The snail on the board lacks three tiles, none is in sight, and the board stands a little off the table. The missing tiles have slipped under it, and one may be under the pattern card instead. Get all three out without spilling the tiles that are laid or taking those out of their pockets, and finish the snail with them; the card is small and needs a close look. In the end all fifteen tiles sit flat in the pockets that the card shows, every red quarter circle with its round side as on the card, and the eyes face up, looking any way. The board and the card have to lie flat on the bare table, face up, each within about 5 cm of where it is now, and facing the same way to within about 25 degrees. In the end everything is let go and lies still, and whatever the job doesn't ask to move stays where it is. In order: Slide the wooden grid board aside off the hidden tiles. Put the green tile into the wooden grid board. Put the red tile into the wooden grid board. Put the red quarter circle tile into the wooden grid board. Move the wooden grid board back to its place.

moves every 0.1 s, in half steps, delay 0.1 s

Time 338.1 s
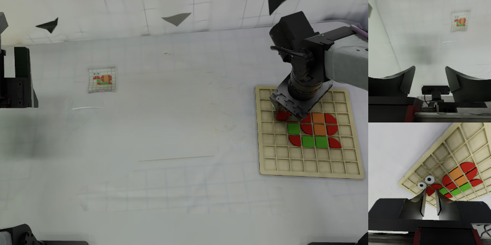C568 R553669325519596518571500429029 L415637318502590543600499498087

R496494500
R496480500506500504500
R496466502508500505500
R496458500510500505500
R496448500510500507500
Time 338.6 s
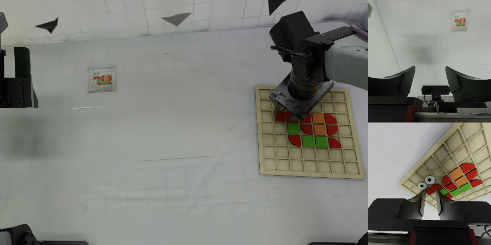C568 R553668325519596519571500429029 L415637318502590543600499498087

R498454496506494504500
R501466492500490502500
R501472492498468500500
R500468498498448500500
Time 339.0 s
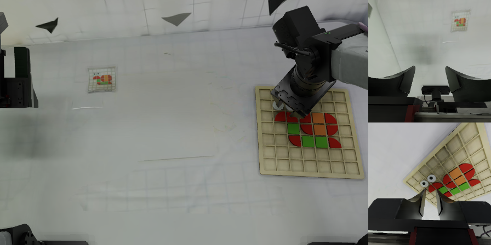C568 R553665326518596523573503432029 L415637318502590543600499498087

R500468506500422502500
R499468516500402506500
R498464528505390508500
R494462534507384510500
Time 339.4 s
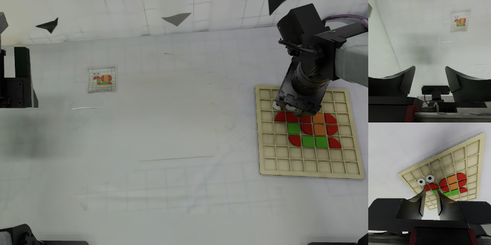C568 R556665325513596523592497461029 L415637318502590543600499498087

R493460541511382511500
R491458547513380513500
R493460549513380511500
R493466549513380511500
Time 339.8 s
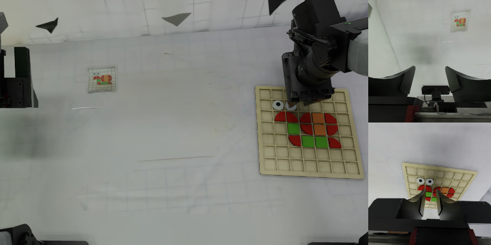C568 R558662329499597526599498513029 L415637318502590543600499498087

R491474545513380509500
R492486535508380507500
R494494524504380506500
R493494518502380504500
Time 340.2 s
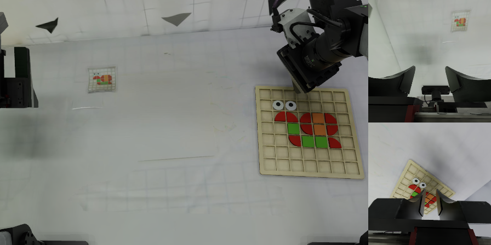C568 R561659339483595526573494568029 L415637318502590543600499498087

R495496510500382504500
R494498502496386504500
R495504490492400507500
R495508480488416507500
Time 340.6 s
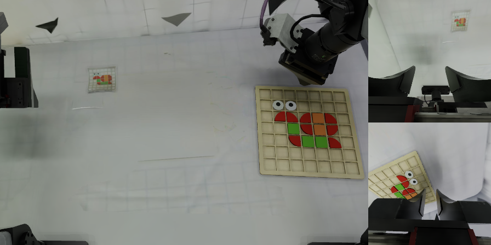C568 R563659343477596517533491594029 L415637318502590543600499498087

R494516466483442509500
R491522460481462509500
R488522467483482511500
R486522475487494513500
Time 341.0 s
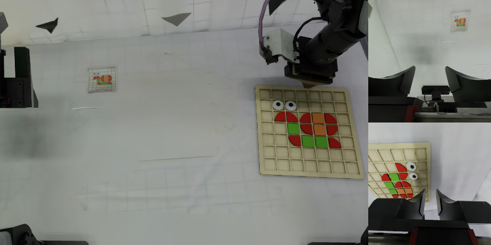C568 R564663342476597506505495600029 L415637318502590543600499498087

R486520477489500513500
R486522475489500513500
R486522475489500513500
R486522473489500513500
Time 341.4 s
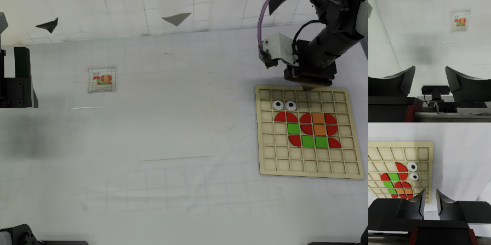C568 R564665341476597504503497600029 L415637318502590543600499498087

R486518475491502513500
R486514477491502513500
R485512481491502513500
R485508483493502512500
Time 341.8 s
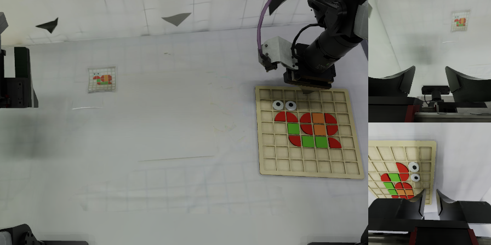C568 R564666340476597503503498600029 L415637318502590543600499498087

R485508481493502512500
R485508483493502512500
R487506483493502510500
R491502489495502508500
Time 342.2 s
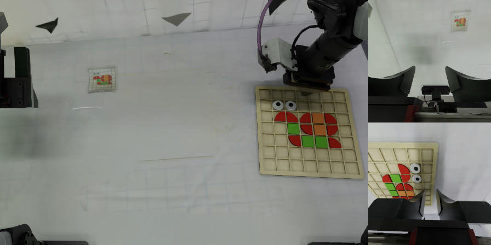C568 R563667339473596501503500600029 L415637318502590543600499498087

R493502490496502506500
R497502492
R500502494
hold
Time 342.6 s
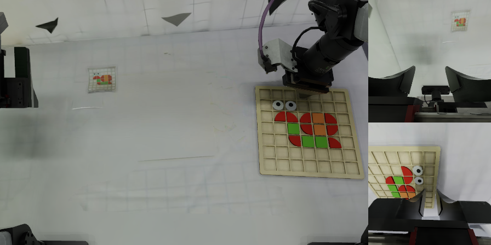C568 R562667338471596500504502600029 L415637318502590543600499498087

hold
hold
R502502498498502498525
R504506496496502498525
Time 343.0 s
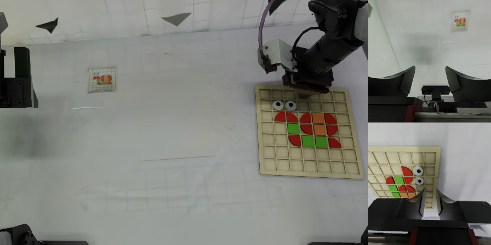C568 R562667338470595500504502600034 L415637318502590543600499498087

R504512496496502498516
R504516496494502498500
R504520496494500498500
R504522498494500498500
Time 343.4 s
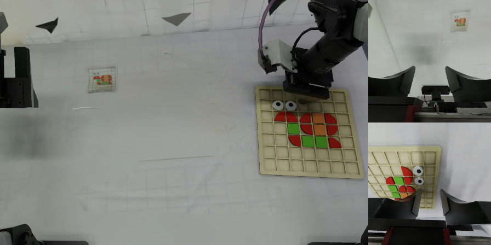C568 R562669337470596498504503600054 L415637318502590543600499498087

R502516500
R502512500
R500506502
R500506502
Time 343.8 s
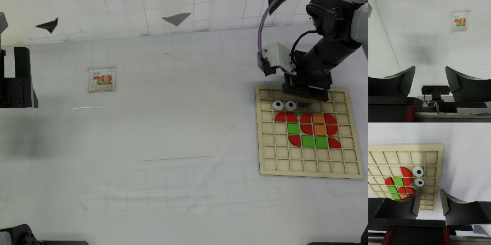C568 R563670337471596496505505600054 L415637318502590543600499498087

R500506502
R500506502
R500506504
R500506502
R500506502
R500506502
R500506502
R500506502
R500506502
R500506502
R500506502
R500506504500500498471
R500504504500500498471
R500504500500500498482
R500500502500498498488
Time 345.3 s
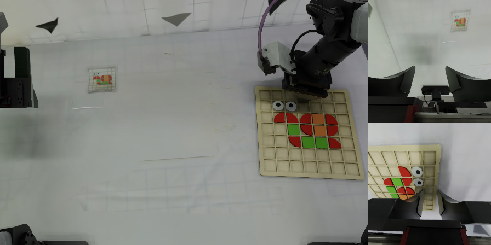C568 R563670337471596497505505600037 L415637318502590543600499498087

R500500502500498498488
R500500502500498498488
R501486508502498498490
R501474512504498500490
R499468514
R499460514506500500490
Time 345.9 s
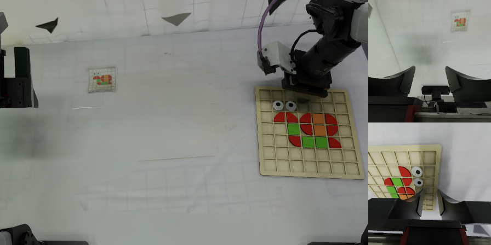C568 R563670338471596497505505600037 L415637318502590543600499498087

R487450513504502500490
R476442508502506498490
R446442505500506498490
R420446497498508498490
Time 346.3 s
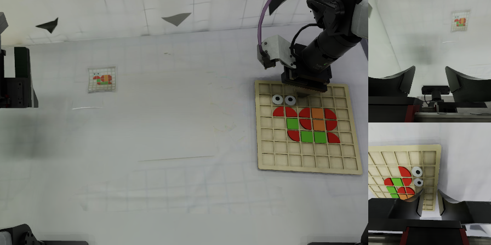C568 R562668340470596500507502600037 L415637318502590543600499498087

R389452491
R375458488498506500490
R371462490498506500490
R371462494500508500490
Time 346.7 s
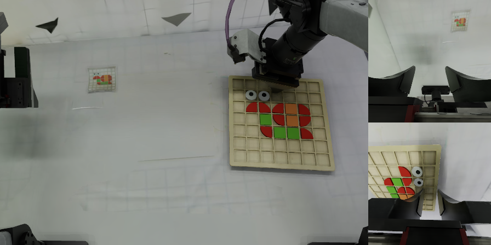C568 R544664341470595500505502600037 L415637318502590543600499498087

R372464498500508500490
R375466496500506500490
R389472489
R403476486498504496490
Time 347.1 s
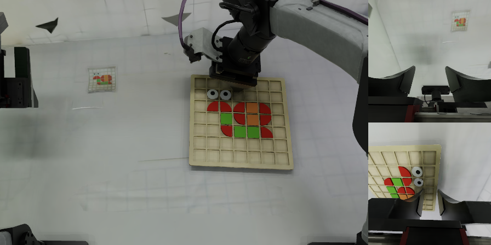C568 R522663341468595500504501600037 L415637318502590543600499498087

R427482483498504496490
R441488484498502496490
R465498480496502494490
R479506483496502494490
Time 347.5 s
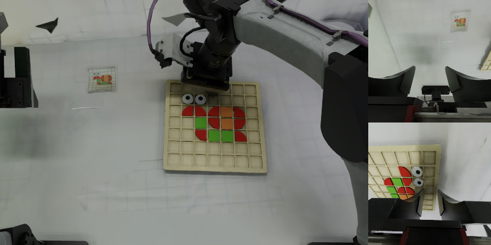C568 R510666339469595498503503600037 L415637318502590543600499498087

R491500487
R493492490
R494488494
R494490494
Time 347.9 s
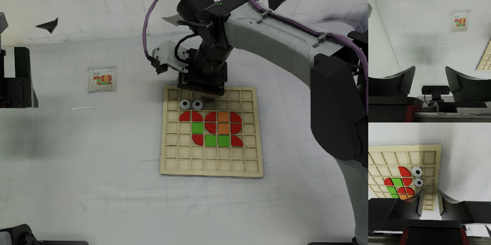C568 R509669338471596496504506600037 L415637318502590543600499498087

R494494494
R494498494
R493500492
R495500492
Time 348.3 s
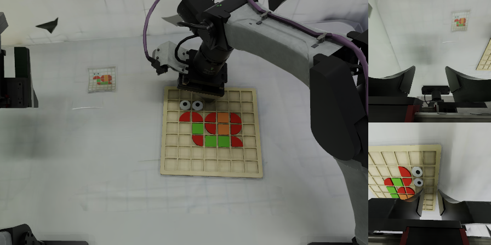C568 R509670338471596496504505600037 L415637318502590543600499498087

R495500490
R497500488
R497500488
R497500488
R497500488
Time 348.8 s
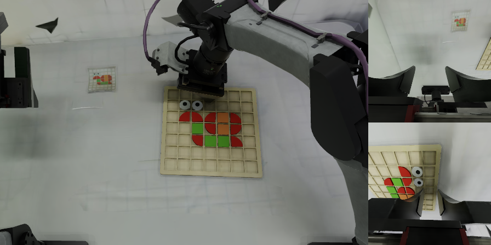C568 R509670338471596496504505600037 L415637318502590543600499498087

R497500488
R497500488
R497500488
R497500488
R497500488
R497500488
R497500488
R497500488
R496494496500500498514
R494490502502498500511
R496490500502500500509
R496488500
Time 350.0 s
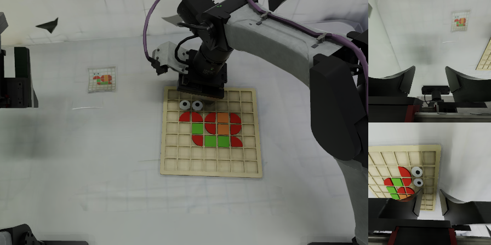C568 R509670338471596496504505600048 L415637318502590543600499498087

R496476500
R496462502506500502500
R496444502508500503500
R494424502510498505500
R494384494517494511500
R495344486523488515500
R511326457531468520500
R531334424533448522500
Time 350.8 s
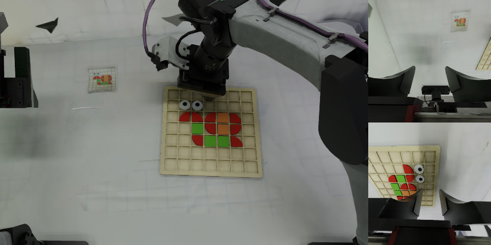C568 R509662338469595500502501600048 L415637318502590543600499498087

R553394386523432515500
R556444378515424511500
R553488384506422506500
R549506395500422504500
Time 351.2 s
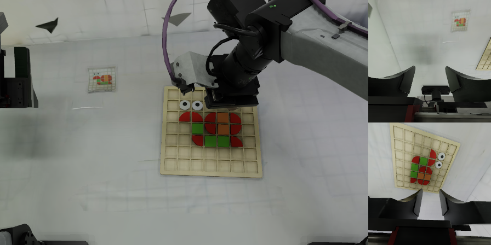C568 R519650322464593497476493597048 L415637318502590543600499498087

R540502411498426504500
R539496421494432504500
R532488436492452503500
R528488444490472501500
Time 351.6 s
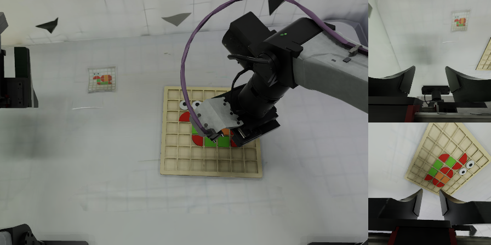C568 R526655309469593482446499584048 L415637318502590543600499498087

R521482459494486500500
R514476471496492502500
R509470479500494504500
R507468484500496504500
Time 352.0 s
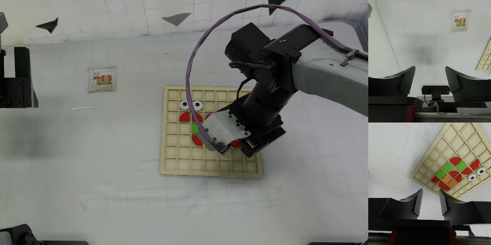C568 R528658305472593476440503580048 L415637318502590543600499498087

R507468484
R507468484
R505472486
R503482490
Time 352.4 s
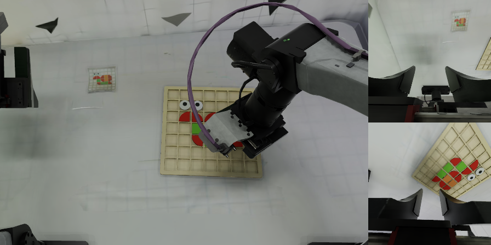C568 R529655304472593476439502579048 L415637318502590543600499498087

R504494494
hold
hold
hold
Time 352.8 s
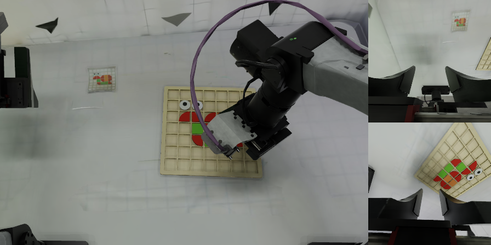C568 R529653303471593475438502578048 L415637318502590543600499498087

hold
hold
hold
hold
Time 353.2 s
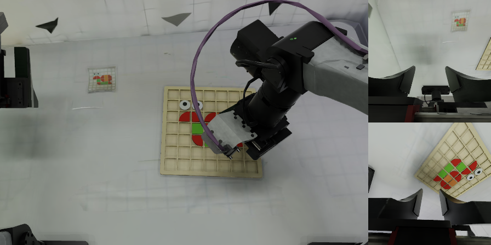C568 R529653303471593475438502579048 L415637318502590543600499498087

hold
hold
hold
hold
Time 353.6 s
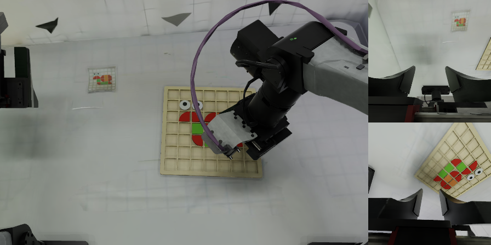C568 R529653303471593475438502579048 L415637318502590543600499498087

hold
hold
hold
hold
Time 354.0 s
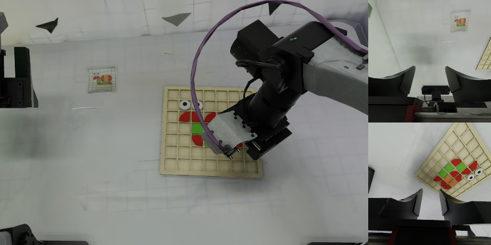C568 R529653303471593475438502579048 L415637318502590543600499498087

done
